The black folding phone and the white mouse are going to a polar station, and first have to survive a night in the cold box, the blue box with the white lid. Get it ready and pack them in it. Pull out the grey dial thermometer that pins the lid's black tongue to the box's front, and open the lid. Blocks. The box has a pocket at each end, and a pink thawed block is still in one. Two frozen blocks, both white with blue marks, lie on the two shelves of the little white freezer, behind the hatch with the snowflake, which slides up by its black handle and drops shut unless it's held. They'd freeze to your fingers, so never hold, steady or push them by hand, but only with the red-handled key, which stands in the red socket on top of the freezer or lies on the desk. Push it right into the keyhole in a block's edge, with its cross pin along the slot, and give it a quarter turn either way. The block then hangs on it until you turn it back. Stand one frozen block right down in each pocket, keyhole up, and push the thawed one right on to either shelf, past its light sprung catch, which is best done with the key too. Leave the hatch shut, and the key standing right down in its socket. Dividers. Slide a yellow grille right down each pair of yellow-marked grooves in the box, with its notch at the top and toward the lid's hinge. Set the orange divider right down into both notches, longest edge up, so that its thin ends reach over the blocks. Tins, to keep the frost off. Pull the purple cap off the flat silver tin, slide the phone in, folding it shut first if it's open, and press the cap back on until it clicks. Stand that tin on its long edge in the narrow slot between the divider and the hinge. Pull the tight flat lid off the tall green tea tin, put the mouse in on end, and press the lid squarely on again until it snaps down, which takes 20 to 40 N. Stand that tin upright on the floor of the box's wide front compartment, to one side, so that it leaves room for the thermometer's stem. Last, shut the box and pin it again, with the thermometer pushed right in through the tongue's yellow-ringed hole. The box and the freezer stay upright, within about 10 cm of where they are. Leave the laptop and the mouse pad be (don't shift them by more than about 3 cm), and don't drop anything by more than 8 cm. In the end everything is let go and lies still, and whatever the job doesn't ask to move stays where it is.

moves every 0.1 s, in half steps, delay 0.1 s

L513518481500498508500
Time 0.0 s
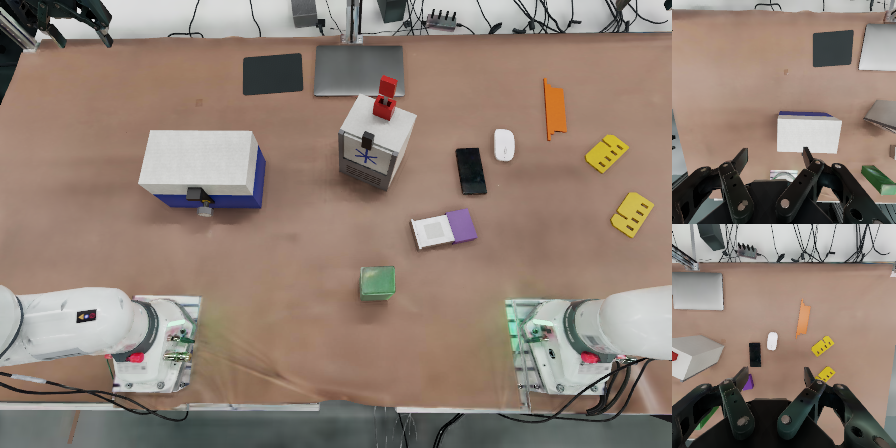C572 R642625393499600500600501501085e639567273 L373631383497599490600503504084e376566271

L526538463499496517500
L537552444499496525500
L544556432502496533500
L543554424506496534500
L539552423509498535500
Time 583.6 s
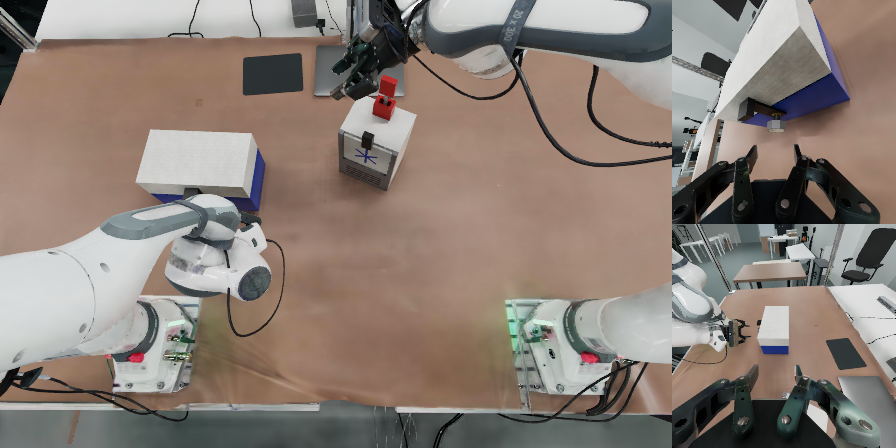C572 R495639367429570500503503600059e621571281 L406711316441563551571570495057e397567239

hold
hold
hold
hold
hold
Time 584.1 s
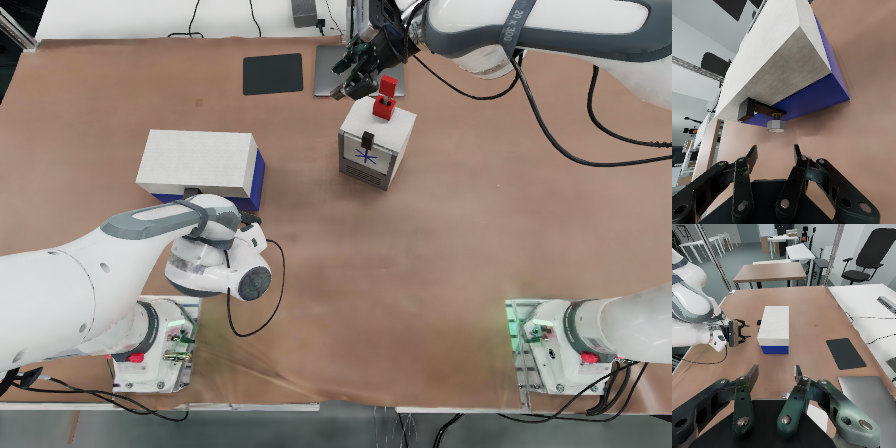C572 R495639367429570500503503600059e621571281 L406711316441563551571570495057e397567239

done
